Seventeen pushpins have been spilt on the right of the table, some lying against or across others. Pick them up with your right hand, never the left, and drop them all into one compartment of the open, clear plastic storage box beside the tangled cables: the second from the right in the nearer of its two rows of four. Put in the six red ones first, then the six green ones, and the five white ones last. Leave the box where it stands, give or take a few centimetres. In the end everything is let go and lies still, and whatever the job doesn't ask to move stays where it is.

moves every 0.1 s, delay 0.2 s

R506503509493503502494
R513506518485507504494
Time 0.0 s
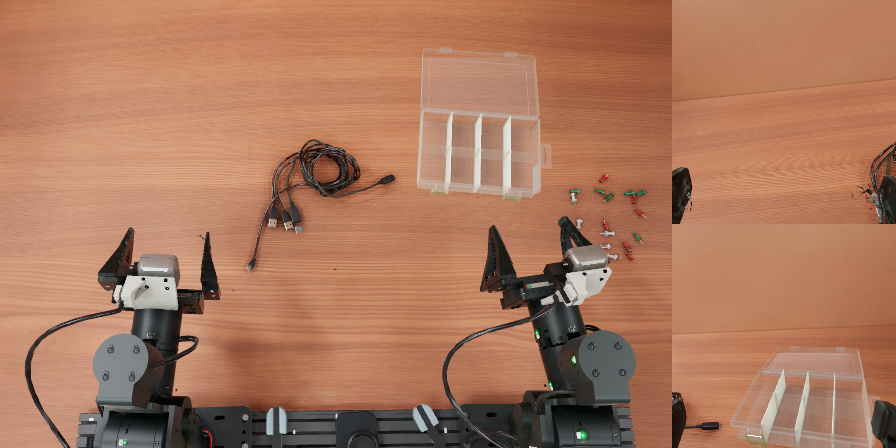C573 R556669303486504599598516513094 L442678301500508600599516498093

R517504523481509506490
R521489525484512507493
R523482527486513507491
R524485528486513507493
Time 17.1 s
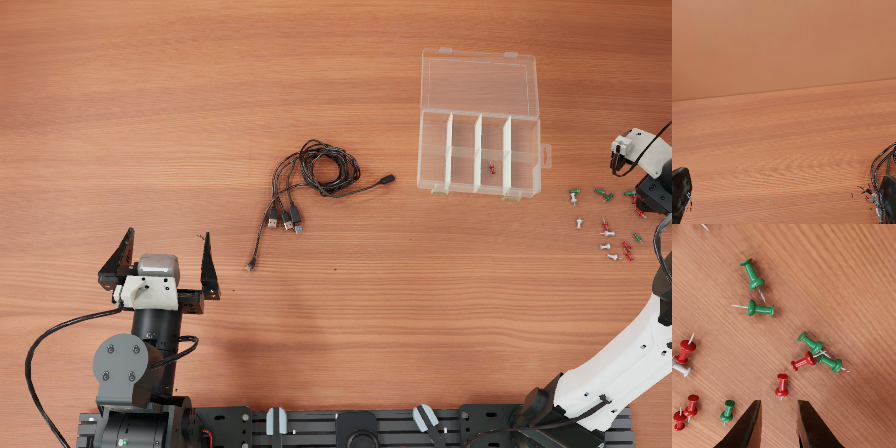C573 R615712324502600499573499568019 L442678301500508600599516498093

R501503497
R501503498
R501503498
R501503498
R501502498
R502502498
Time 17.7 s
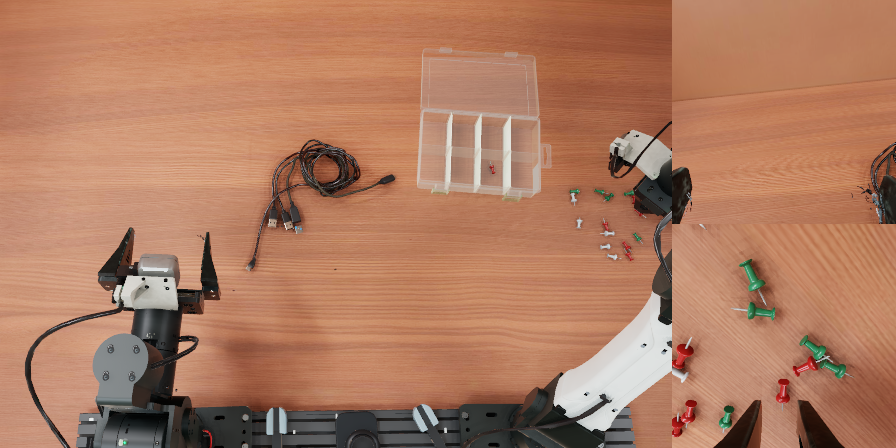C573 R615712324502600498573500568019 L442678301500508600599516498093

R501501498
hold
hold
hold
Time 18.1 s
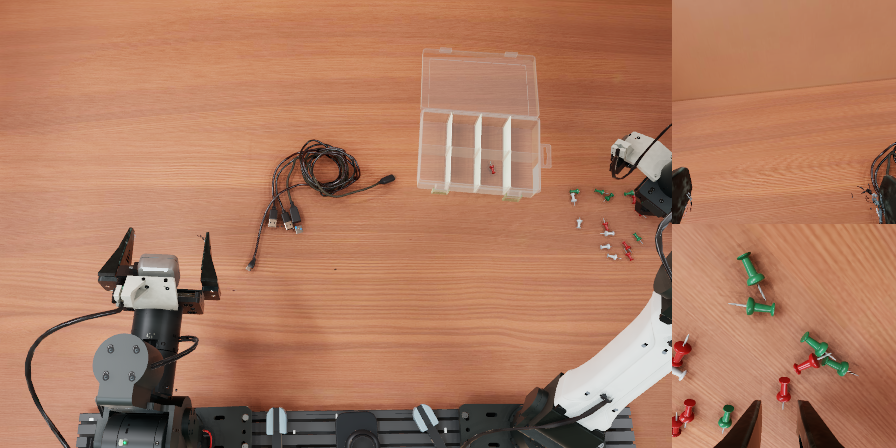C573 R615713323502600498574500568019 L442678301500508600599516498093

hold
R502503500501502500500
R504507499
R504509498500503501500
R502508498499503501500
R500508499
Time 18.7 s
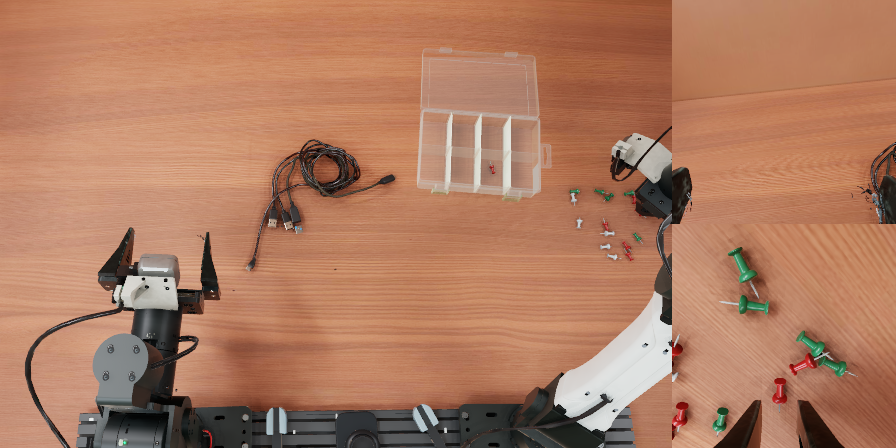C573 R616714323502600499574499567019 L442678301500508600599516498093

R499508500
R499509500
R499508499
R499505499
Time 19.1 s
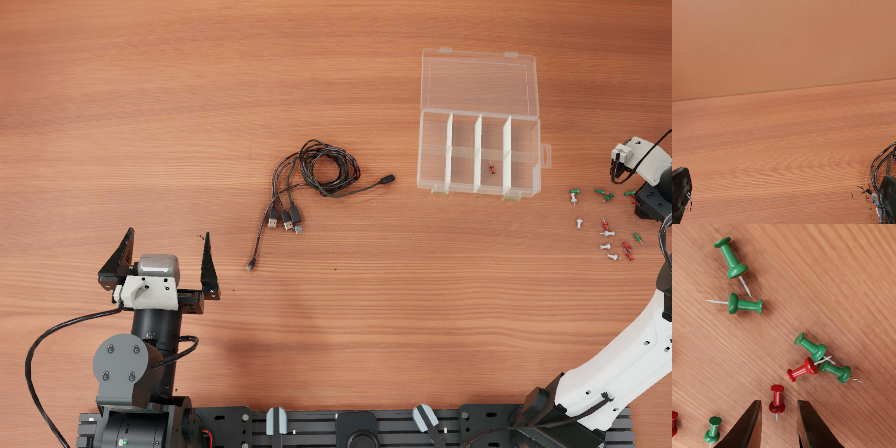C573 R617717323502600498575499566019 L442678301500508600599516498093

R499502500
hold
hold
R499501500501502500482
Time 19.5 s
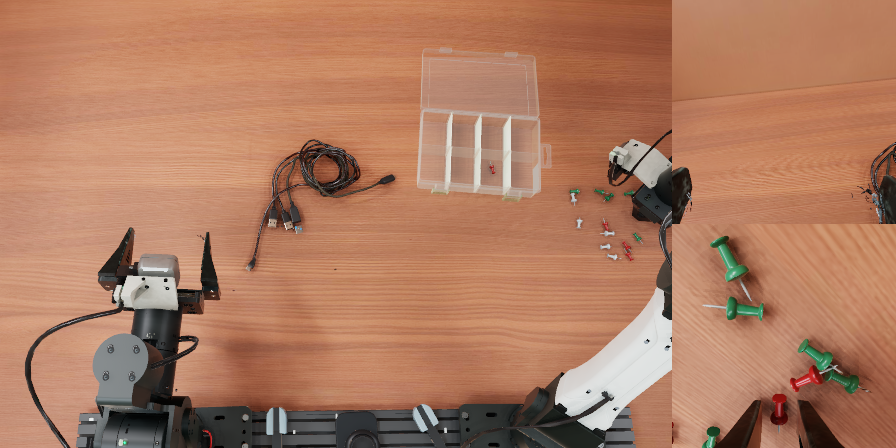C573 R617718323502600498575500566019 L442678301500508600599516498093

R500500500501501500482
R499500500500501501495
R499500500500500500495
R499500500500500500495
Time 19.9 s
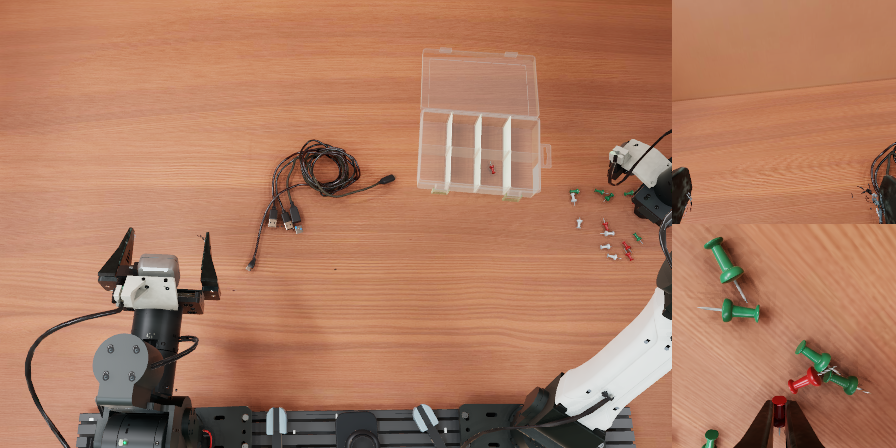C573 R617718323502600498576500565007 L442678301500508600599516498093

R499478500
R499457500
R502458504
R509464515508500495495
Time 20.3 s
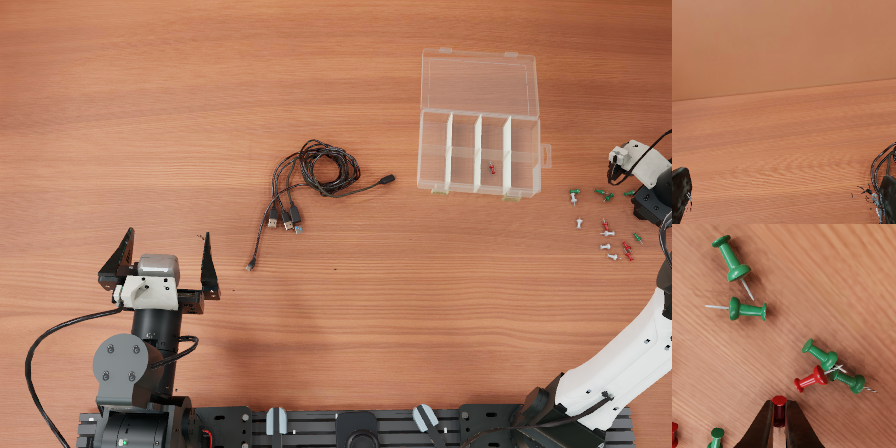C573 R614717319498600492576507565007 L442678301500508600599516498093

R508472513507500496495
R506477510506500497495
R506477511506500497495
R506478510506499496495
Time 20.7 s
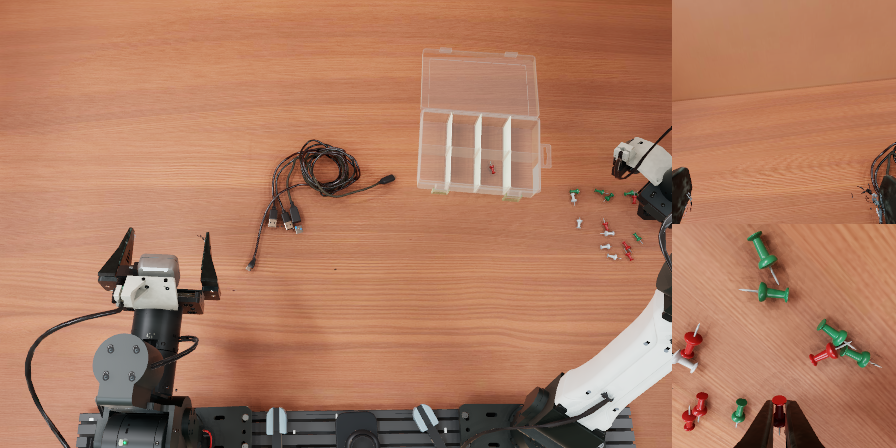C573 R615714321499600494576505565007 L442678301500508600599516498093

R505480509505499497495
R504486506504499498495
R502494503
hold
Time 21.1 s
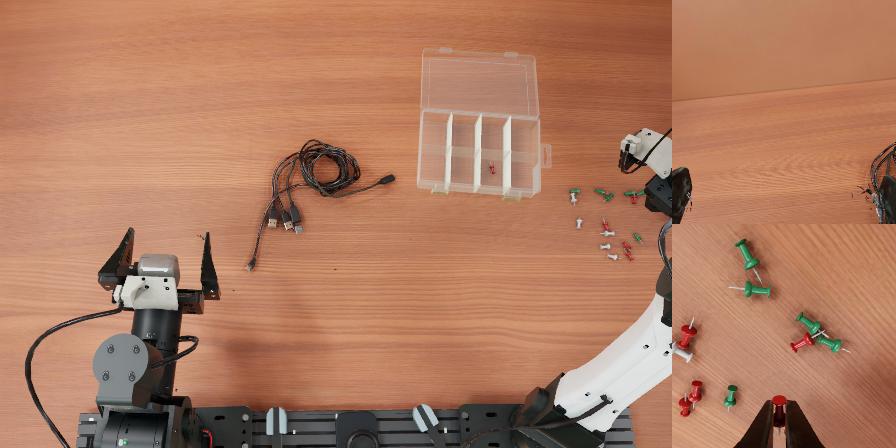C573 R617709323502600498576500565007 L442678301500508600599516498093

hold
hold
R485496499499501500495
R471492498499503500495
R462489496499505500495
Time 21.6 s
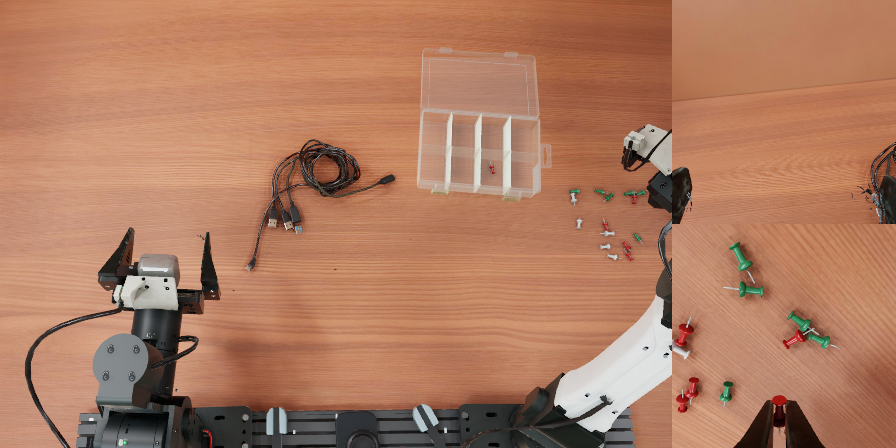C573 R617707323502600500576499565007 L442678301500508600599516498093

R453493496498505501495
R451498495497507501495
R453502494496507502495
R453505494496508502495
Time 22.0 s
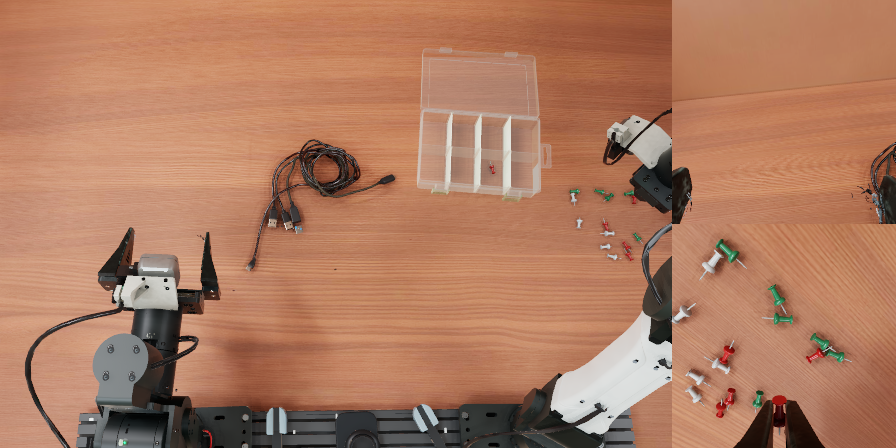C573 R607702324504600502577496563007 L442678301500508600599516498093

R453507495497508501495
R453508495497509501495
R453507496497509501495
R454507499498509501495
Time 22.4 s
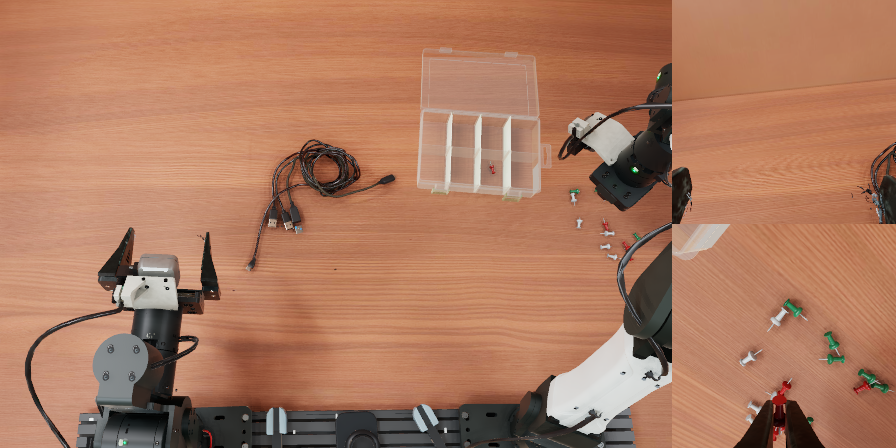C573 R593701324503600501580497560007 L442678301500508600599516498093

R456508500498509500495
R456508503498509500495
R456508506498509500495
R459508507498509500495
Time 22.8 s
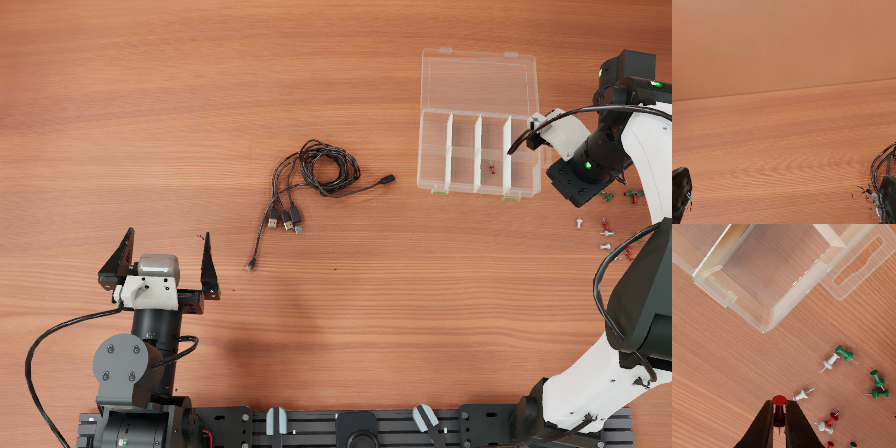C573 R577701326503600500583498556007 L442678301500508600599516498093

R462509515498509500495
R465509524498510500495
R468512527497509500495
R477521520495509500495
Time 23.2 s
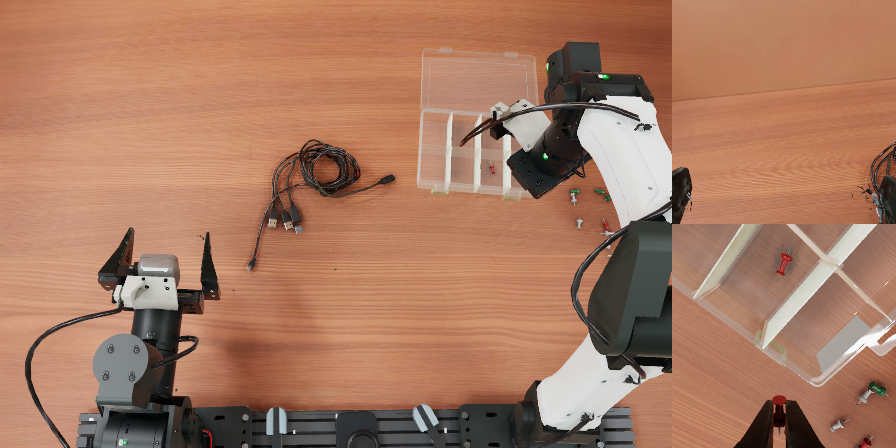C573 R566700331503600502586497552007 L442678301500508600599516498093

R485527516496510500495
R492534509496508499495
R494539503496505499495
R494532500496502499514
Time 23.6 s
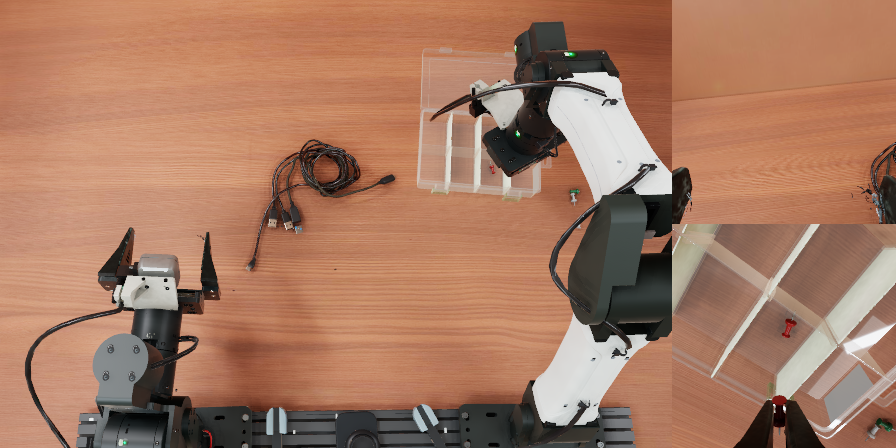C573 R560703338502600501590497544007 L442678301500508600599516498093

R495527493494501499512
R495524490493501499508
R496524490493500499500
R496523490493500499500
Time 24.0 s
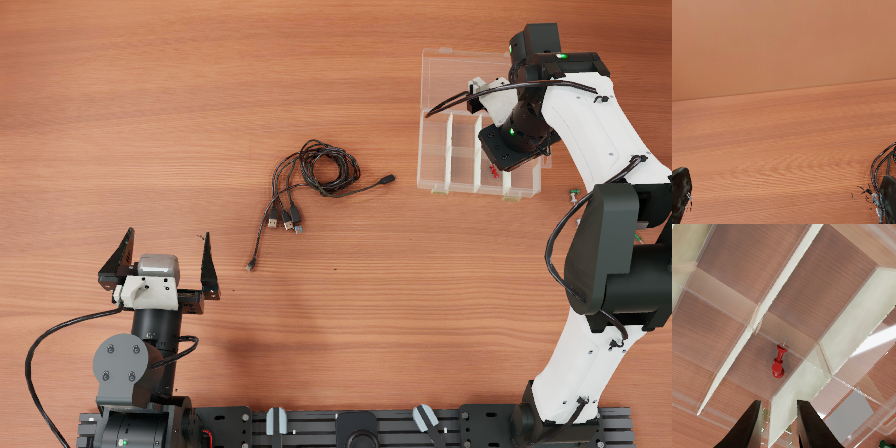C573 R559705341502600504591496542018 L442678301500508600599516498093

R496523490493500499500
R498498498495503499500
R502469508497505499500
R516463507501507499500
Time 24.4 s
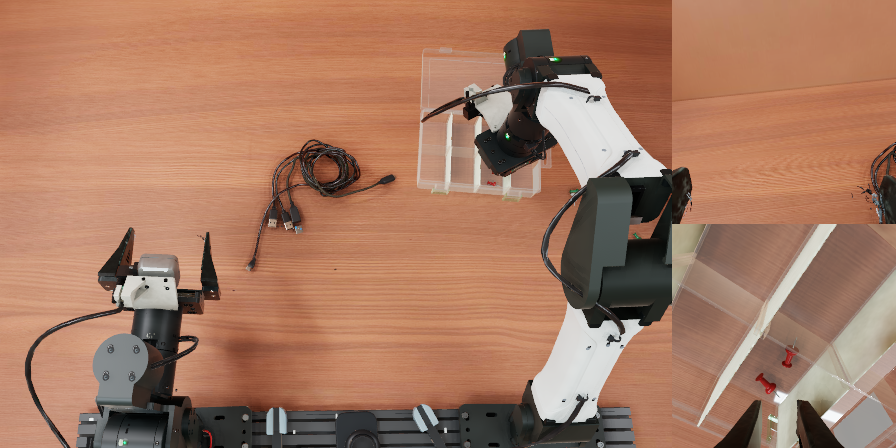C573 R559709339502600499591498542018 L442678301500508600599516498093

R529472505507507499500
R537485490504507499500
R543485482503506499500
R543484484505505499500
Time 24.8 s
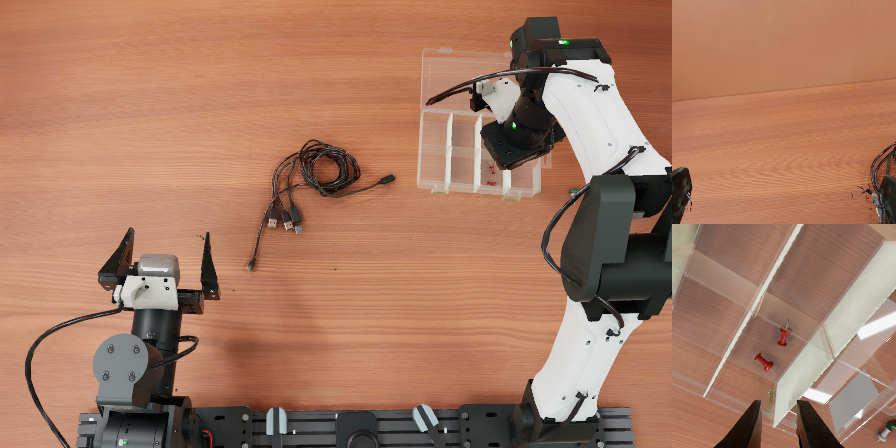C573 R564705337502600493594500535018 L442678301500508600599516498093

R540486484505503499500
R540488483504504499500
R539490482504504499500
R541491482504504499500
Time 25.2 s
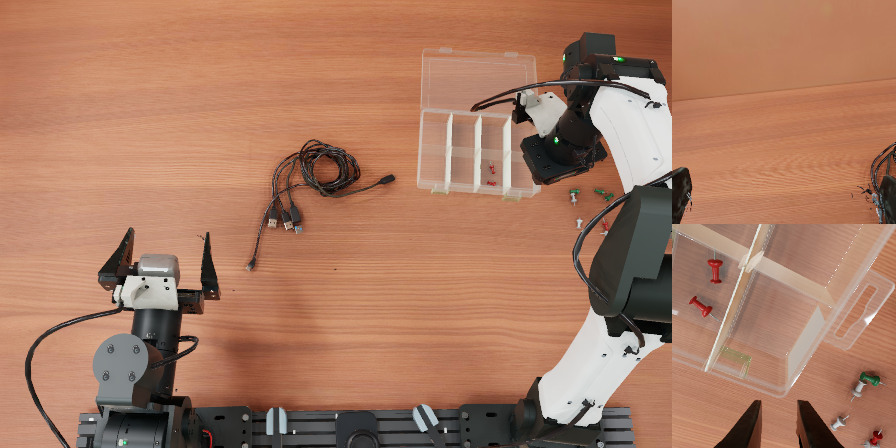C573 R575704332502600494596500528018 L442678301500508600599516498093

R541491481504504499500
R539491482504503498500
R539493482504502498500
R537493483504502498500
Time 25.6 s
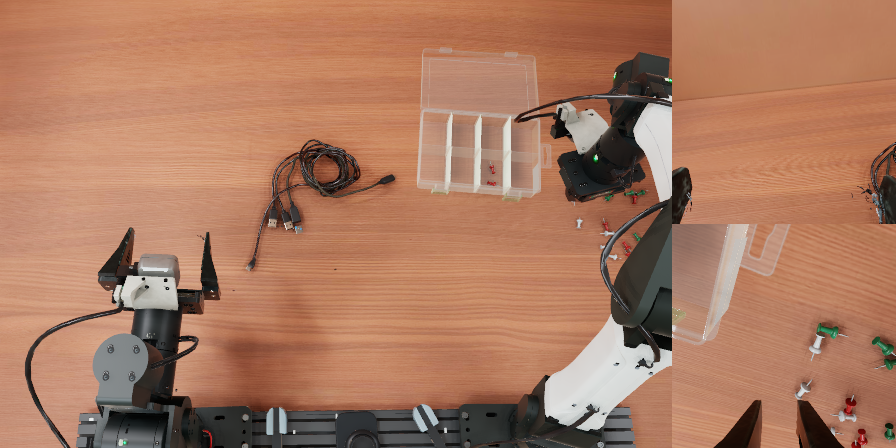C573 R589705324501600494598501520018 L442678301500508600599516498093

R535493484503501498500
R527492488503500498500
R517497495504499498500
R510502499504498498500
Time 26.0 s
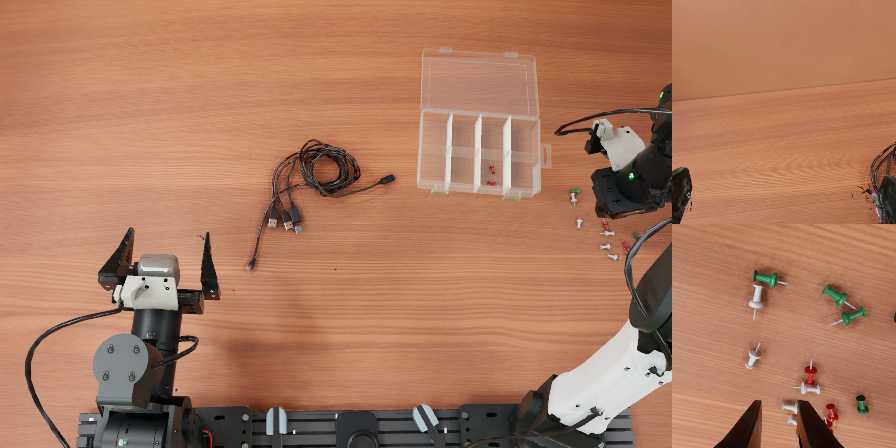C573 R598707320500600494599501516018 L442678301500508600599516498093

R506504500503498498500
R506504499
R506504499
R505505499
